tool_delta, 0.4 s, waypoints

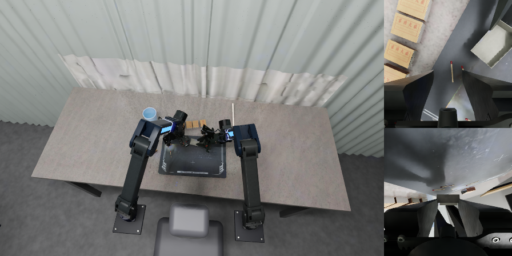R 35 1108 512, -85 52 5, -24 -29 -93, 31. L -52 1108 550, 19 96 20, 44 10 -89, 42. Camera 1161, 0 88 48, 100 0 0

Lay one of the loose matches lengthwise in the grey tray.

R511496519506502474490 L489506522492484488501
